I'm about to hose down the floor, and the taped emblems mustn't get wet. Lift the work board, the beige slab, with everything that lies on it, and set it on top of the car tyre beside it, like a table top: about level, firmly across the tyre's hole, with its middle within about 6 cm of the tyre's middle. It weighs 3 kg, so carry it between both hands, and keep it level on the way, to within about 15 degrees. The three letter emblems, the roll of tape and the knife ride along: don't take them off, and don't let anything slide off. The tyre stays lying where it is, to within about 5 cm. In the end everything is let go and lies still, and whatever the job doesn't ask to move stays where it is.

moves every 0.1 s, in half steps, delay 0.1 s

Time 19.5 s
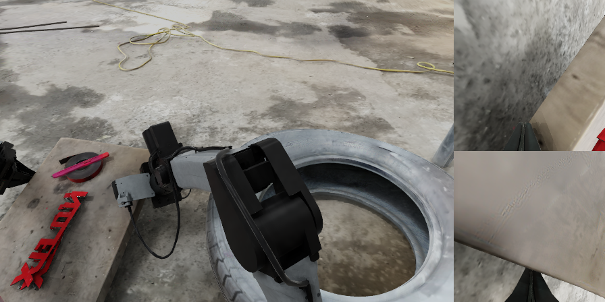C537 R455638396455572553468431565001 L379642409560564548555423533002

R317368356503444569519 L630450520502502409516
R314370353503442569530 L627454519500500410525
R313368351503440571522 L625454517499502414518
R309368350505438571530 L622458516498502418525
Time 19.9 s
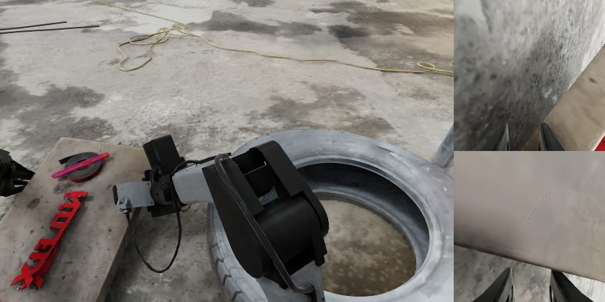C537 R456641392454567558482429568037 L378645407563559550542420542031

R307368348505436569521 L622460516499502422518
R302368347506434566530 L621464512498502427525
R300368346508432566521 L621466510500504428517
R298354354508430564530 L622438516506506435524
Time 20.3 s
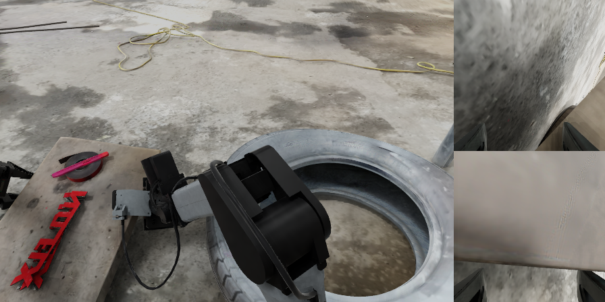C537 R455644389454564562495429570071 L378647404566556550529419552059

R295340363508426562521 L624412524512506444518
R500500500500500500511 L500500500500500500509
R500500500500500500500 L500500500500500500500
R489492498504494501500 L503492505507506503500
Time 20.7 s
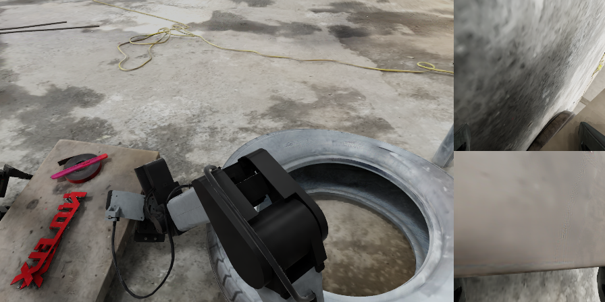C537 R452643386451561562504431572096 L377650402565557550522423560080

R498506498 L499490506507504503500
R517538502493506495500 L486492501507500503500
R531566501488508490500 L486490501
R533570501487510489500 L485492499
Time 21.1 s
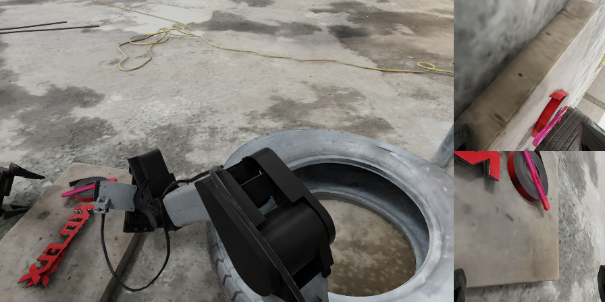C537 R447634385444554563504426567097 L379650402566557548524422558080

R533570503487510489500 L485492499
R533572503487510489500 L486492501
R547576510484510481500 L477484507504498507500
R556582514478508476500 L470478513503498514500
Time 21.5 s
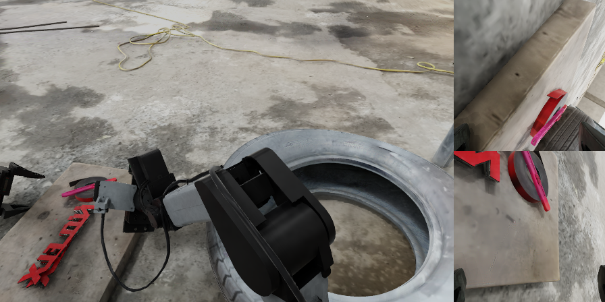C537 R447635385444555562504427568097 L379648403566557549525421556080

R565578526475506471470 L465482516500498518476
R562556539477502472470 L462492515497498521476
R549540546478498476460 L467508516490500521460
R539536545475492481460 L473526516484500518467
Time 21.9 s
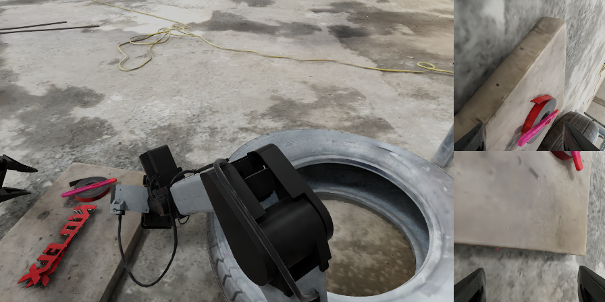C537 R457642389456572554496438579054 L374641407560561552534422552041

R523538540474488485460 L483550516476500513466
R510538537475486489471 L497576515469500509480
R498536529478486495485 L511586514466502505494
R491534523481486496500 L515580513470504505500
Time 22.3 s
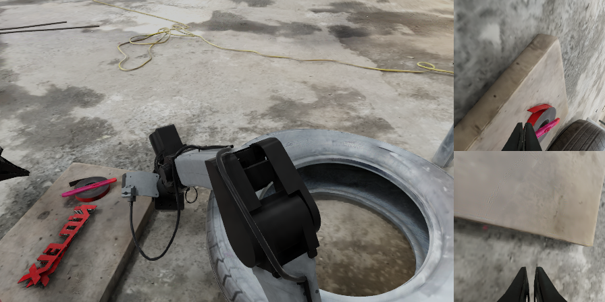C537 R459644395459580544490448585005 L372641411556567549540427555002

R496532511487488497500 L508566507476502503500
R501532506491492498500 L500558498482498502500
R508532500493496497500 L494554493484496502500
R510534500493498497500 L496554491484496500500
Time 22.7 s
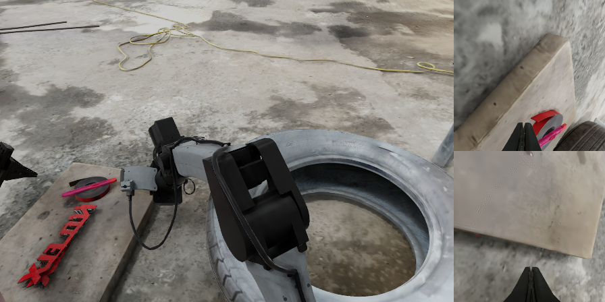C537 R457644397457581539486451586002 L374643413556571543543431558002

R512536499493498495500 L498552490485496497500
R513536501493498495500 L498552492485498497500
R511532502493498497500 L500548492487498497500
R506520501 L501536494491498498500
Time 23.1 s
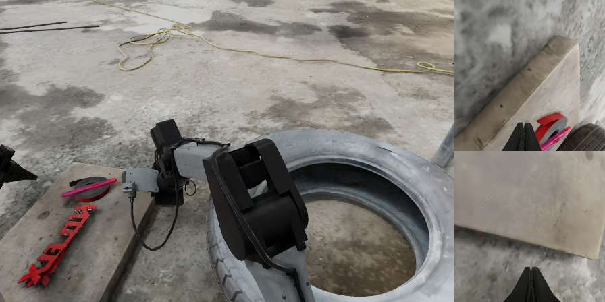C537 R459647397458583537485454587002 L373648412556573540542434562002

L501514496
R498496498 L502502498
R498496498 L502496500
L502494500
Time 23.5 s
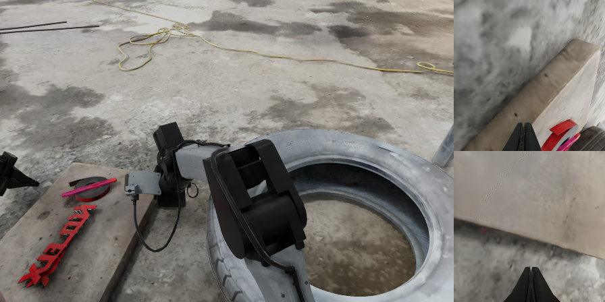C537 R459648397458583536485454588002 L373650411555573539542435563002

L502496500
L502496500
L500494500
L500492502
L500492502
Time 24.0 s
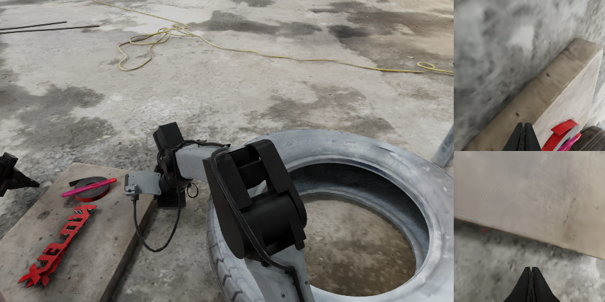C537 R459648397458583536485455588002 L373651411556573539541435564002

L500492502
L500492502
L500492502
L500492502
L500492502
L500492502
L500494502
L500492502
R502512508500502498500 L501508494
R501526514 L499524488502502502500
R500540510 L503532487
R501560504495502495500 L504534489498502500500
R500566500495502495500 L502532491
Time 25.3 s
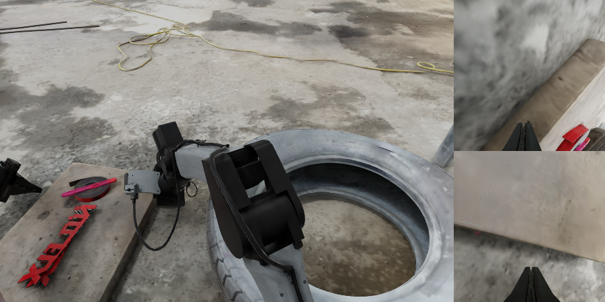C537 R458650398457583536485454588002 L374656410556573539541435564002

R498566500497502495500 L501532494
R498560500 L503534493
R502564498497504495500 L505534493498502502500
R503556493495504495500 L503522495
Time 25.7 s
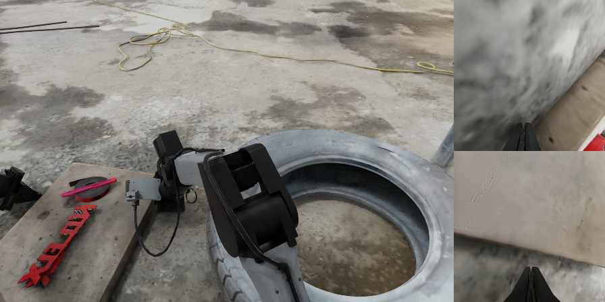C537 R457655400457583536485454587002 L375661409556573539541434563002

R506550490495504495500 L503518493
R504538491495504495500 L503518493
R506534490497504495500 L503518493
R506534489495504495500 L503518493
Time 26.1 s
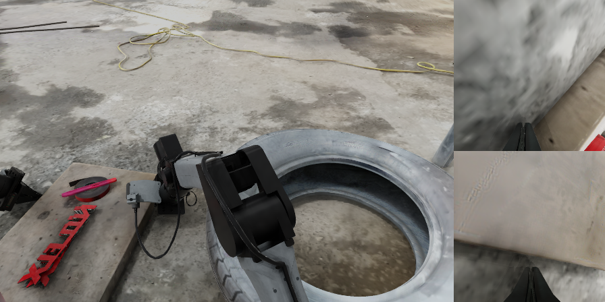C537 R457657400458583536485454588002 L375661409555573540542434563002

R506534489495504495500 L503520493
R506534489495502495500 L503518493
R504526489 L503518493
R500518492 L503518493
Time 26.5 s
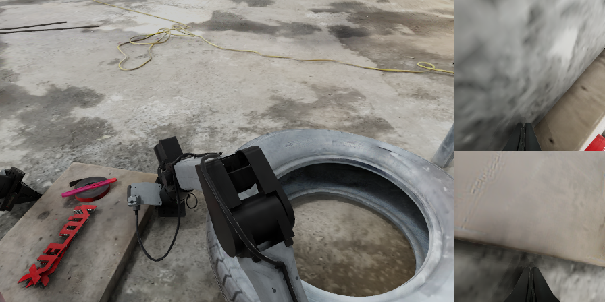C537 R458659400459584536486455588002 L375661409555573540542434562002

R502518491 L503516493
R502518491 L503518493
R502518491 L503518493
R500500500500500500500 L496498501498500502500
R495482507502500502500 L492478510505500505500
R495484507 L492478510505500505500
R495484507 L492480508505500505500
R495484507 L492480508505500505500
R495484507 L492480508505500505500
R495484507 L492480508505500505500
R495484507 L492480508505500505500
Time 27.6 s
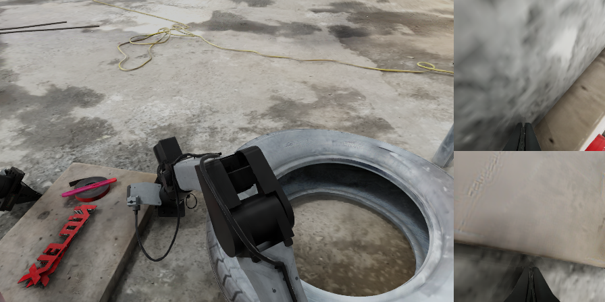C537 R458659400459584537486455588002 L375661409555573540542434562002

R495484507 L492480508
R495484507 L492480508
R495484507 L493482508
R497486507 L493484508
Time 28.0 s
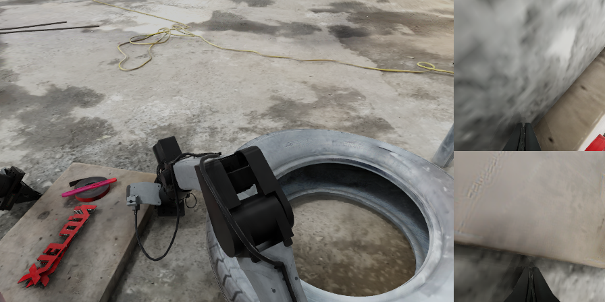C537 R457659400459584537486455588002 L375660409554574540543435562002

R499490504 L495488507
R498492502 L497492505
R498492502 L498496502
R498492502
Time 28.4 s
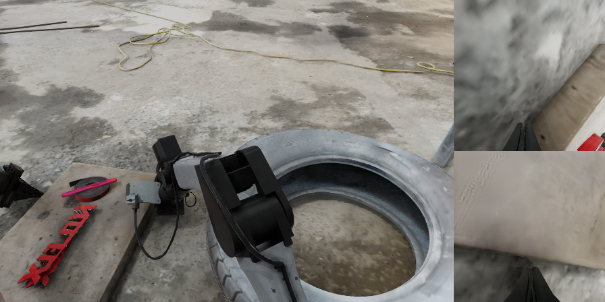C537 R457658401459583537486454588002 L374659410553574541544434561002

R500494502
R500494502
R500494502
R500494502
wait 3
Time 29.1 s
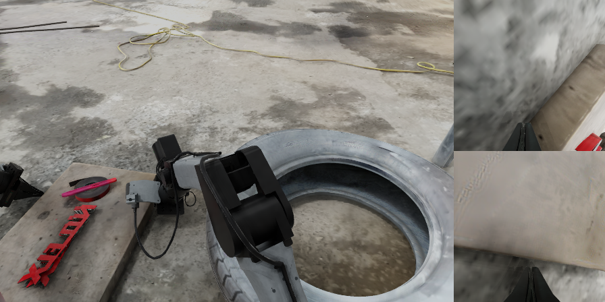C537 R457658401459583537486454588002 L374659411553574542544434561002

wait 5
R495502497 L508504500
R490506494498498500500 L515506503
R486506491 L521508503
R480506486498496500500 L533508501
R476506483498494500500 L541508501495500495500
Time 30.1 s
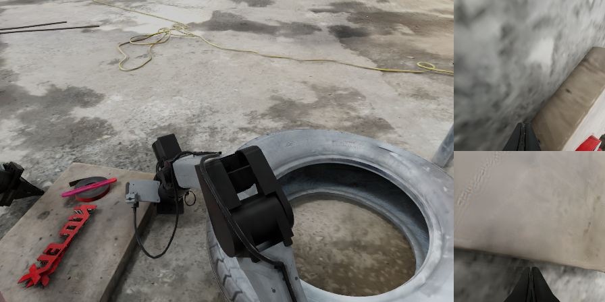C537 R457657401458583537486454588002 L375659412553573543545433559002

R471506478498492500500 L545506500495500495500
R473504481500494500500 L539506500495500495500
R476502485 L532504497495500495500
R480504486 L521506495495500495500
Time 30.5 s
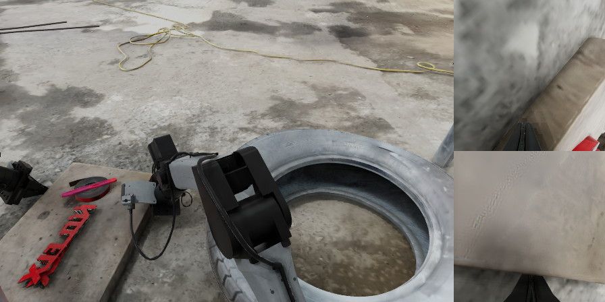C537 R455657399458583536484454587002 L379658413553573542546433558002

R480504486 L517508494495500495500
R480504486 L517508494495500495500
R480502486 L517508494495500495500
R480504486 L517508494495500495500
R481502488 L517508494495500495500
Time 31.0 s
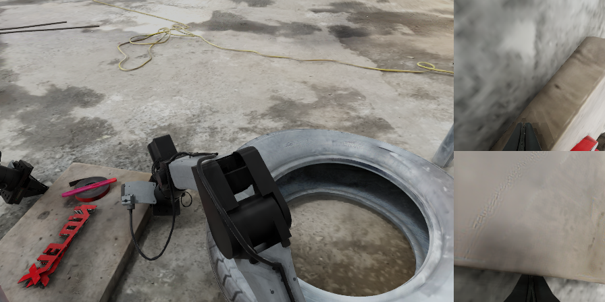C537 R455657399458583536484454587002 L379658413553573542546433558002

R481502488 L515508495495500495500
R481502488 L515508495
R481502488498494502500 L513506495
R481502488498494502500 L514506497
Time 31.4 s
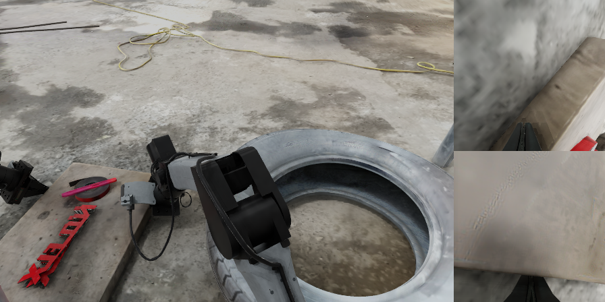C537 R455657399459583537484454587002 L379658413553573543545433559002

R481502488498494502500 L512506497
R483502487498494502500 L512506497
R443456484504486518500 L543498501499508488500
R405410480511476530500 L573490506502512479500
R371382463513466542500 L603482510503516469500
R334352447514454552500 L633474509503520458500
R305322424516442562500 L660466512503524448500
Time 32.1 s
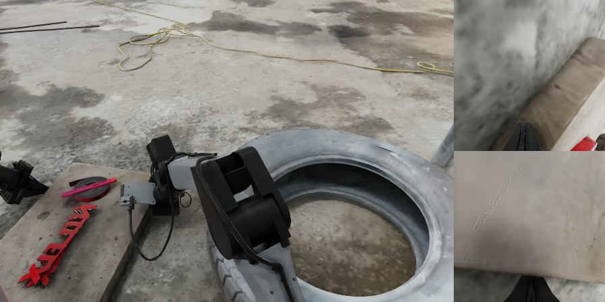C537 R455657399459583537484454587002 L379658413553573543545433559002

R272290403518430574500 L689458511503528438500
R276248414528432578500 L688414526516528433500
R278204424537432582500 L689370538530528430500
R280206424537432582505 L687372538530528430500
R280208422537432582505 L686376536528530430500
R280208422535432582505 L686376536528530430505
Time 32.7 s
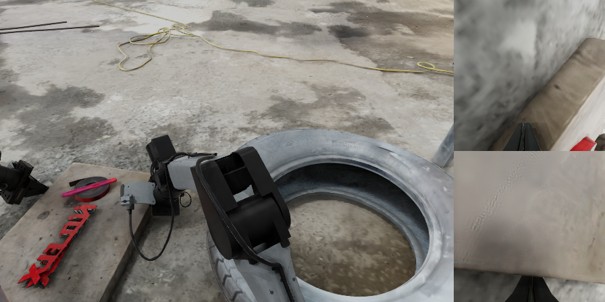C537 R455657399459583537484454587001 L379658413553573543544433559001

R280208422535432582505 L686376536530530430505
R280208422535432582505 L686376536530530430505
R280208422537432582505 L686376536530530430505
R280208422537432582505 L686376536530530430505
R280208422535432582505 L686376536530530430505
R280224405534426579505 L674370537534528431505
R281240389533422577505 L662366536536528433505
R280234387544418576505 L662356536542530431505
R282226385549414575505 L662346538548534432505
R281220381553410572505 L662340536550534431505
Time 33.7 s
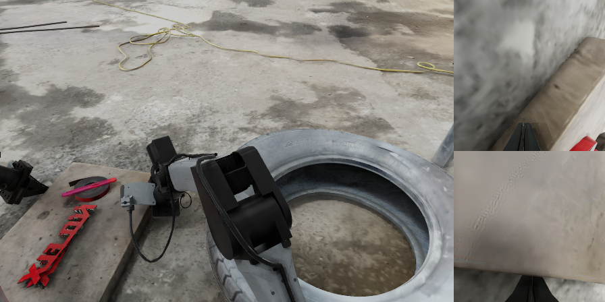C537 R455656399458581540483449584001 L379657413554572544545431557001

R280218377555406572505 L662336536553534433505
R282222374552408570505 L659340534551534433505
R281224372551408571505 L659340534549534436505
R281228372544410570505 L659346534545532437505
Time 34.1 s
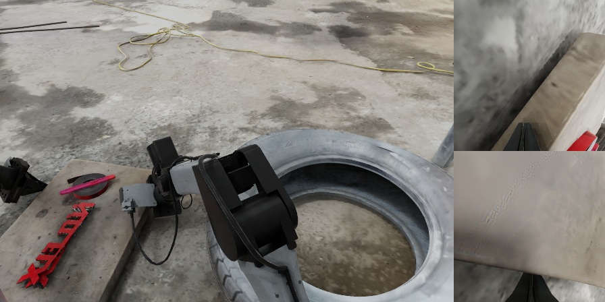C537 R455653400456577546476441577001 L379654413557568546546427550001

R281236372538412571505 L659352534541530438505
R282240374533416573505 L660358536538528438505
R281242372531416573505 L660360536537528436505
R279242373531416573505 L659360534535526437505
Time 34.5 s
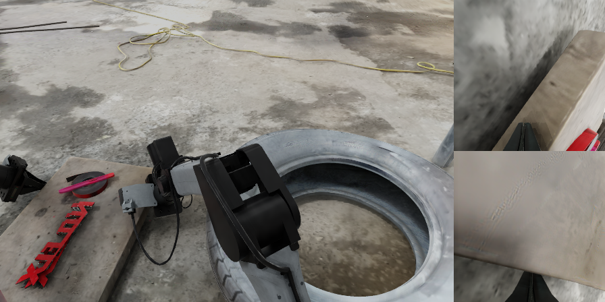C537 R454652400456577547473439575001 L379653413558567547547426548001

R279242373531418573505 L660360536535526437505
R279242373531418573505 L659360534535526437505
R281242372531418573505 L659360534535526437505
R281236370531418575505 L663364531532524433505
R280228367529420577505 L666368527528524430505
R279222363530422579507 L664368521525522429507
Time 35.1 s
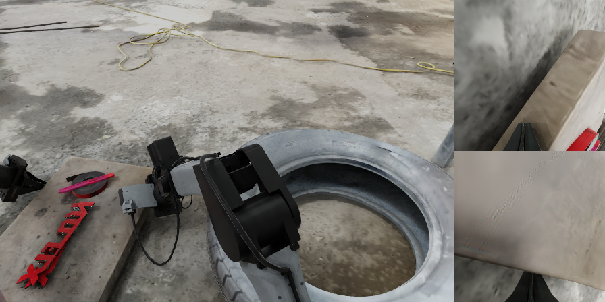C537 R455652399456576547473439574001 L379653413558567547547426547001

R278218357530422581507 L664368519523520427507
R275216353531424583514 L659370516518516426514
R274214349529424584512 L659372514517516427512
R273218346527424586519 L654374513515514427518
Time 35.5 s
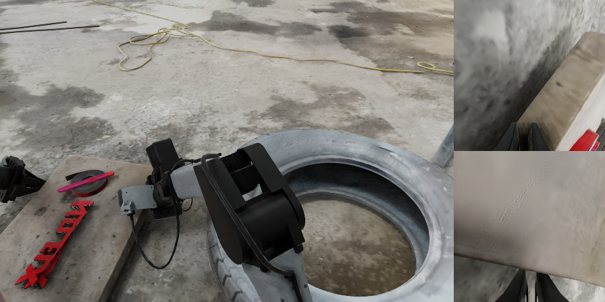C537 R455651397457575551477437574014 L379652411559565548542424550015

R273222344527422586514 L652376511515514429514
R270224340527422586521 L650378510515514431521
R269228338527420586516 L647380508516516435515
R269230336527420584522 L645382509517516437521
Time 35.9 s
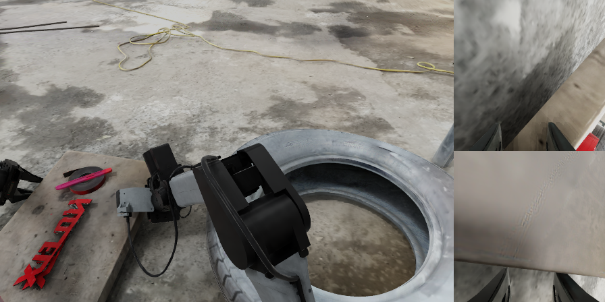C537 R455650394458572555487435575039 L378651408560563549533425557040

R269234334526416582516 L645386509518516441515
R269238334528416582522 L643388509520518442522
R267242335530412579515 L644390511521520448515
R267244335529410577520 L640392514524522452519
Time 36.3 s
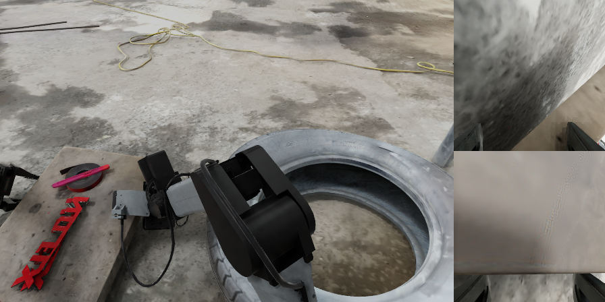C537 R454649390458570558497435576067 L377650404562561549521427565068

R267244337531408575514 L641392516527522455513
R268246341533406575516 L640392520530524459516
R500500500500500500510 L500500500500500500510
R500500500500500500505 L500500500500500500505
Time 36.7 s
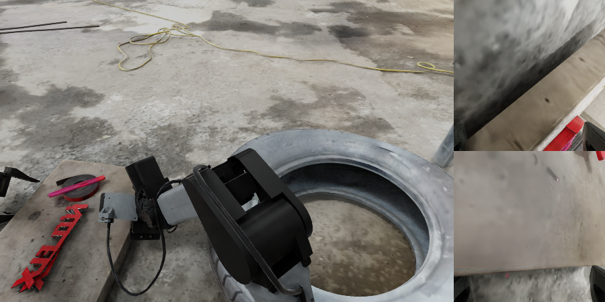C537 R449648386454568557498435576089 L377653400560566546524431568090

R501494506 L507484511495492487500
R501494506 L505486511495492489500
R511490504 L494476511497492488500
R519486504 L487470513499494488500
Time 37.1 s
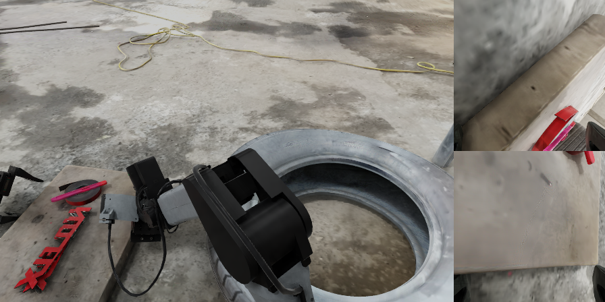C537 R449648386454568557498435576089 L377653400560566545523432570090

R530484506498502502490 L478466519500494492490
R539480510496504501490 L468472523503496495490
R542482521490506502475 L467494528502496500475
R543480536488510501480 L466516530500498508480
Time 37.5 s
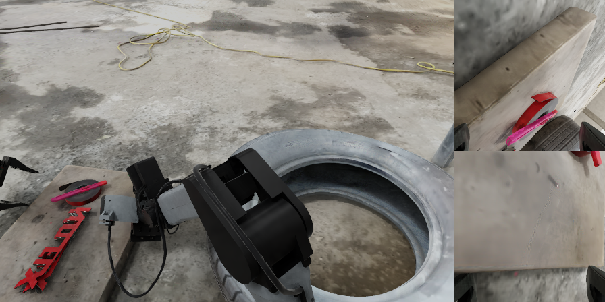C537 R449649384453571553495439579070 L376643403561565545520432570070

R543480554488516503471 L469530527497500513471
R541486563486520503480 L473536525493500516480
R544508558480520500471 L470540523492500518472
R547528553475520499480 L468542521492500520480
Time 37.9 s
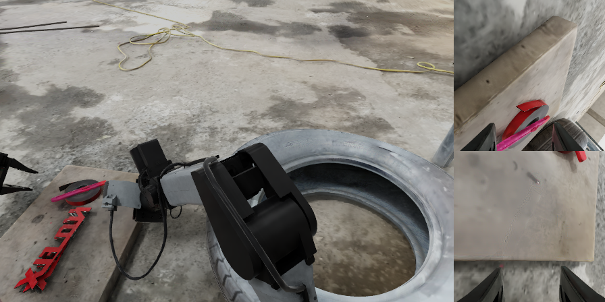C537 R450643389454573550498443582036 L376643407560566545524432569037

R550534548475520499475 L467542518492498520475
R547528545477520499484 L467542516490498519484
R541522538484518500494 L466540514492496518495
R536520535488516501500 L467540509493496516500
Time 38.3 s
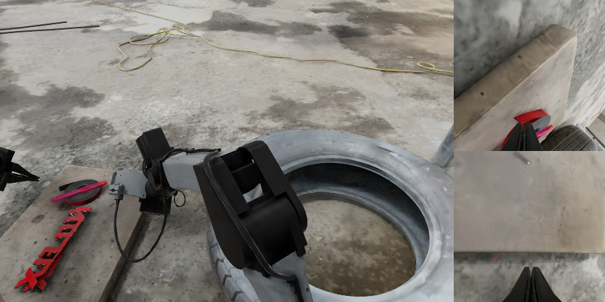C537 R453645394457580542503454589002 L376644410556571542530435570003

R537522527492514500500 L468540503494496511500
R536526525494512499500 L467536499493496508500
R538526522495512497500 L469534499495496507500
R540526522495512497500 L467534499495496507500
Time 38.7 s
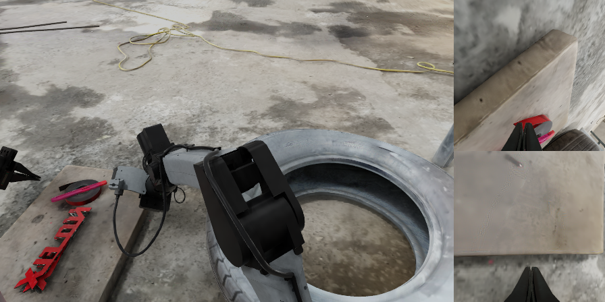C537 R452645394456580541504456590002 L376645411554573542531436570003

R540526522495512497500 L469534499495496507500
R540524522495512497500 L471530498495496507500
R533522519497510497500 L479518498
R519514510497506497500 L484504502
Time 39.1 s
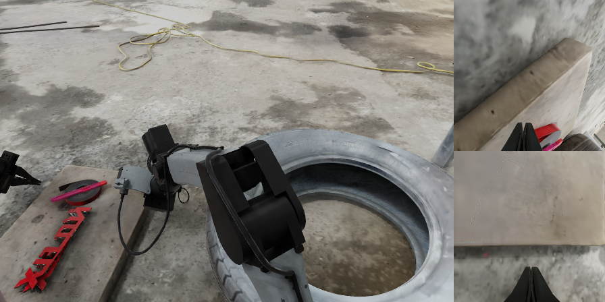C537 R456647396458581541507458590002 L375649411553575539533439572003

R507506505 L488498501
R502500502 L492498500
R503498503 L495500497
R503498503
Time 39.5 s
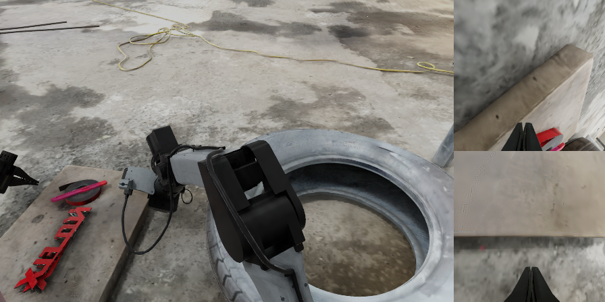C537 R457648397459582541508458591002 L373649411551576540533439572003

hold
hold
hold
hold
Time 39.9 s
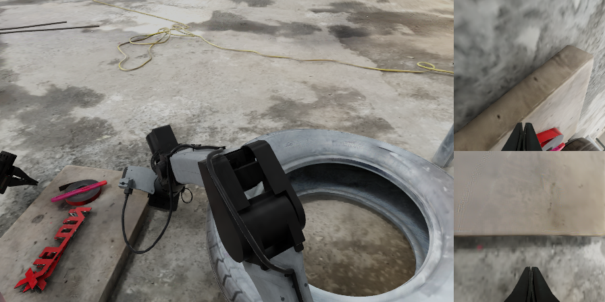C537 R457648397460582542508458590002 L373649411551576540533439572003

hold
R498514498 L504514499
R496528499 L506526499
R493540497 L512540491
R495550495498500498500 L518542488493500495500
R495554489 L518538488493500497500
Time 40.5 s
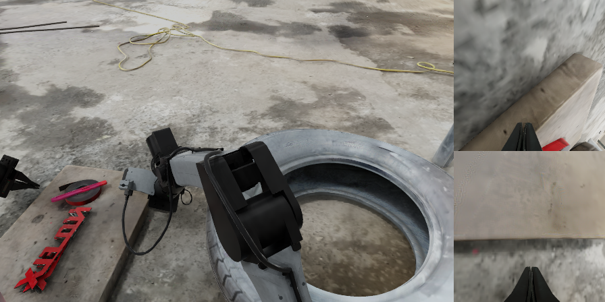C537 R457650398459581543509457590002 L373654411550576541533439572003

R495558487495500497500 L517536492
R497560484493500495500 L518540490493502497500
R496562480493500495500 L518538490494502499500
R496548482 L517528492
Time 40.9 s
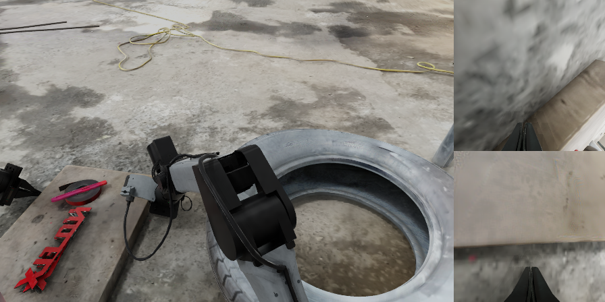C537 R457657399461582542509458590002 L373659411550576541533439572003

R494530483 L516522488493500497500
R494520481 L515512493
R494520481 L515510493
R494520481 L515510493
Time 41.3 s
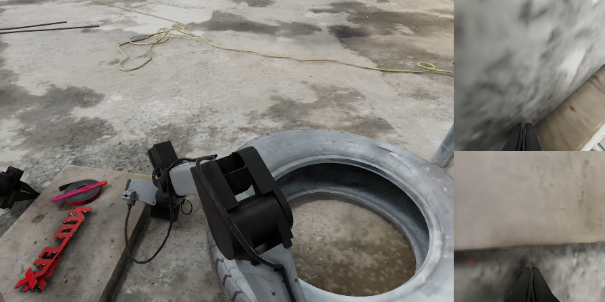C537 R457659399461582542509458590002 L373661410550576541532439573003

R494520481 L514510491
R496518480 L514510491
R498518480495498497500 L512510491
R498518480495498497500 L512510491494502499500
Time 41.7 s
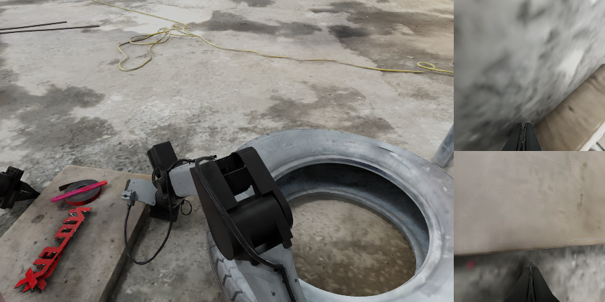C537 R456659399461581543510457590001 L373661410550575542532439572003

R498518480495498497500 L512510491494502499500
R500518480493498497500 L512510491494502499500
R500518480493496497500 L512510491
R500518480493496497500 L510508492
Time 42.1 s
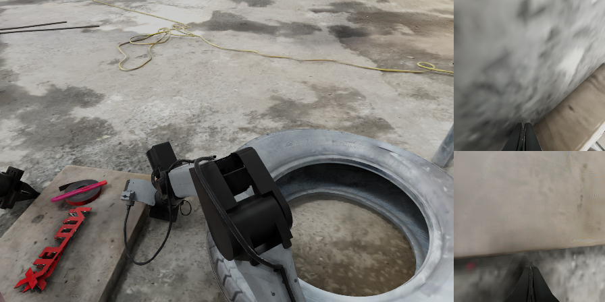C537 R456659399461581543510457590001 L373661410551575542531438572003

R500518480493496497500 L510508492
R500518480493496497500 L510508492
R496500491498498500500 L505494503500502502500
R493484504503498503500 L501482514505502505500
R493484504 L501482514505502505500
R492484502 L501482512503502505500
R492486502 L501484512503502505500
R492486502 L499484513503502505500
R492486502 L499484513503502505500
R492486502 L499484513503502505500
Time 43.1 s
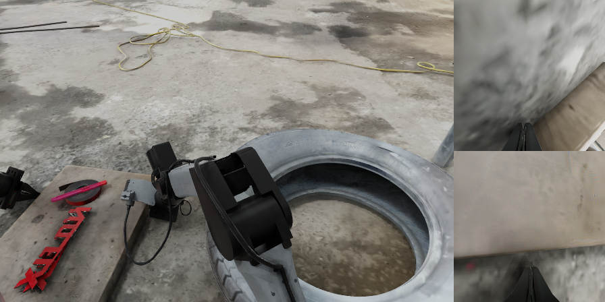C537 R456659399461581543510457590001 L374661410551575542531438572003

R492486502 L499484513503502505500
R492486502 L498484509
R492486502 L495486505
R492486502 L497488503
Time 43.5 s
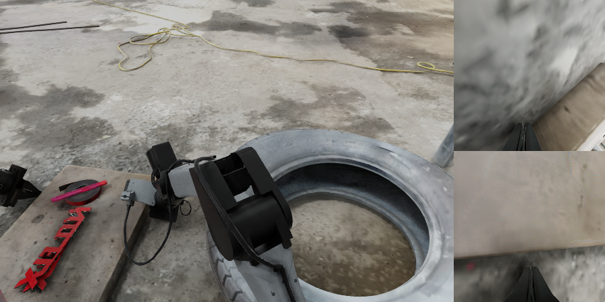C537 R456659399461581543509457590001 L374661411550577541534439572003

R495486503 L497488503
R497486505 L497490503
R499486506 L497490503
R499486506 L498492500
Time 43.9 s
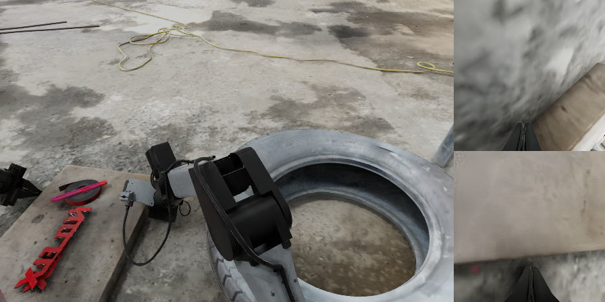C537 R455659399460581543509457590001 L374660412549577541534439572003

R499488506 L500494500
R499488506 L500496500
R499488506 L502496500
R499488506 L502496500
R499490506
